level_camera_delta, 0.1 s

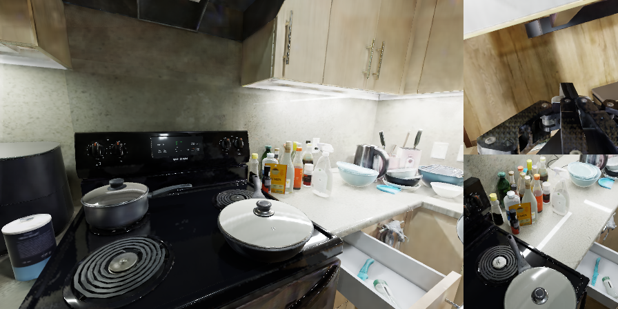R 631 484 348, 6 99 -16, -99 4 -16, 0. Camera 365, 0 20 98, 100 -2 0

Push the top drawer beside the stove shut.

R503512510503499500499
